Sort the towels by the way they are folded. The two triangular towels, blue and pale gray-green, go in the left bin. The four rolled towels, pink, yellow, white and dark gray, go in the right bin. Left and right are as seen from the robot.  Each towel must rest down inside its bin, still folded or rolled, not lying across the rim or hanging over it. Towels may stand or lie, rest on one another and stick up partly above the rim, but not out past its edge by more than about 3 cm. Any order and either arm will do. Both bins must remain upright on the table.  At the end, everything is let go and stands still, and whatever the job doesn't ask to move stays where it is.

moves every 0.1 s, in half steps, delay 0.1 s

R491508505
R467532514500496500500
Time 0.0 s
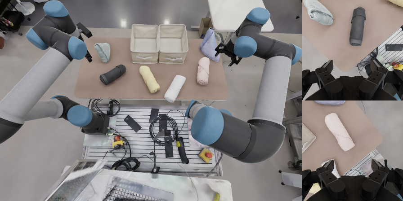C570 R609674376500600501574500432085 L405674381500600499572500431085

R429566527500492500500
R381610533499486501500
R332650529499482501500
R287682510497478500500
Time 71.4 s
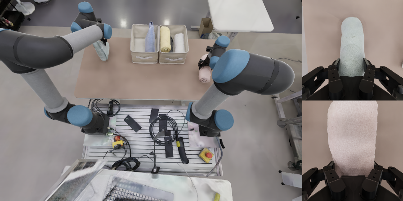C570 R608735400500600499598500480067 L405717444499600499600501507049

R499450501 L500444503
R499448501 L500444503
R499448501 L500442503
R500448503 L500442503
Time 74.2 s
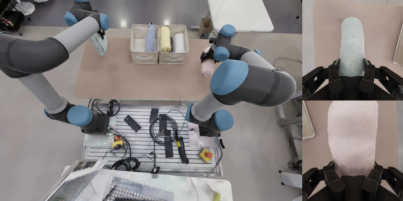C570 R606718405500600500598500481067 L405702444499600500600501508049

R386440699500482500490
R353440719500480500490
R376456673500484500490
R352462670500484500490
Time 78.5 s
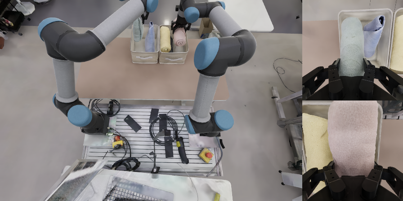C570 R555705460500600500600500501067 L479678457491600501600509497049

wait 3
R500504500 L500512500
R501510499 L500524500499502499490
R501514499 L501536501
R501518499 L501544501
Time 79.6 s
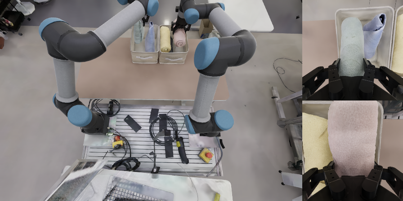C570 R555706460500600501600500500067 L480684457491600501600509496049

R501528499 L499554499
R501530499 L499554499
R500530500 L499554499
R500530500 L499554499
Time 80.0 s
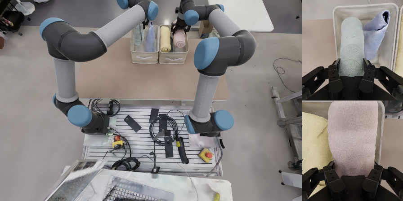C570 R556708460500600501600500500067 L480690457491600501600509496049

R500530500 L499554499
R499530499 L499554499
R499530499 L499554499
R499530499 L499554499
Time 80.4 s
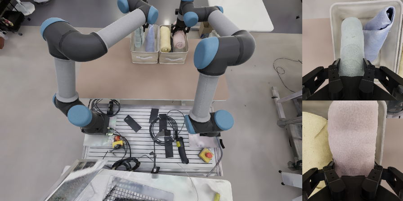C570 R556711460500600501600500500067 L480696457491600501600509496049

R499530499 L499554499
R499530499 L499554499
R499530499 L499554499
R499532499 L499554499
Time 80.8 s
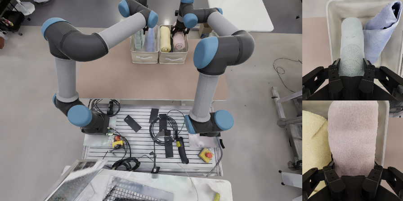C570 R556713460500600501600500500067 L480701457491600501600509496049

R499532499 L499554499
R499530499 L499554499
R499530499 L499554499
R500530497 L499554499
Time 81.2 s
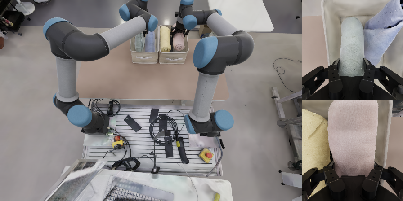C570 R556716460500600501600500500067 L480707457491600501600509496049

R500530497 L499554499
R500530497 L499554499
R499530499 L497554497
R500530500 L497554497
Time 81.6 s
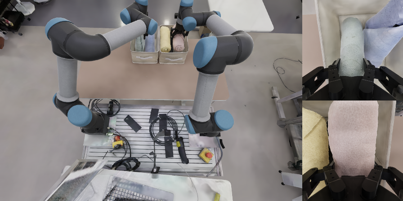C570 R556718460500600501600500500067 L480713457491600501600509496049

R500530500 L497554497
R500530500 L497552497
R499526499497498500514 L499540499500502500514
R500520497497498500512 L499528499500502500513
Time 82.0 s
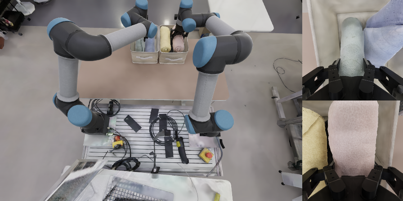C570 R556721460500600501600500500067 L480719457491600501600509496049

R500516497497498500512 L499518499500502500513
R500512497497500500512 L499512499500502500513
R499510499497500500511 L497508497500500500511
R499510499 L497506497
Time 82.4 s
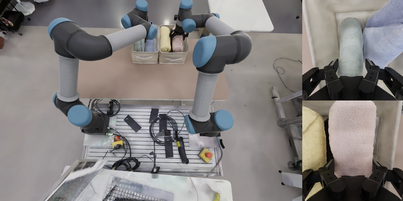C570 R556722460500600500600500501079 L480721457491600501599509496062

R499496499 L499492499
R500482500 L499478499
R500468500 L500464500
R500456500 L500452500
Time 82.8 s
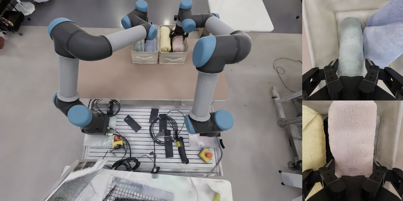C570 R556722460500600499600500501079 L480722457491600501599509495062

R499448501 L501444501
R500442503 L501438501
R500440503 L503436503
R500446503 L503442503
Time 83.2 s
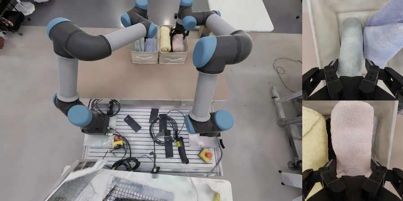C570 R556718460500600498600500501079 L480718456490600500599510495062

R499444501503500500505 L503440503500500497523
R499444501503500500505 L503440503502500496523
R499442501503500500505 L504438502502500496523
R499440501503500500505 L504436502502500496523
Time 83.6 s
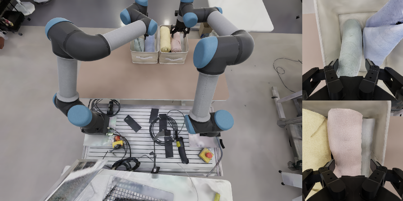C570 R556713460500600499600500501081 L480713456491600500599509495067

R497438503 L503434503502500496512
R497438503 L503434503500500494500
R496438501 L503434503500500494500
R496442501 L503438503500500494500
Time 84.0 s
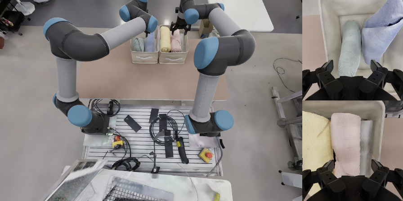C570 R556707460500600499600500501084 L480707456492600500600508495085

R496442501 L503438503502498493500
R494442500 L503438503502498493500
R494440500 L503436503502498493500
R492442500 L501438504502498493500
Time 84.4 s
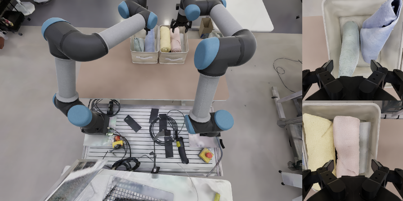C570 R555701460500600499600500501084 L481702456493600500600506495085

R494454500 L500448503
R494464500 L500460503
R494474500 L497470503
R494482500 L497476503
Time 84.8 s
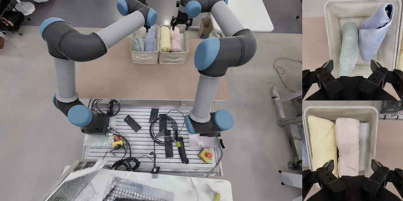C570 R555697460500600499600500501084 L481698456495600500600505495085

R494484500 L497480503
R496486498 L497482503
R497488500 L499486501
R497490500 L499492501
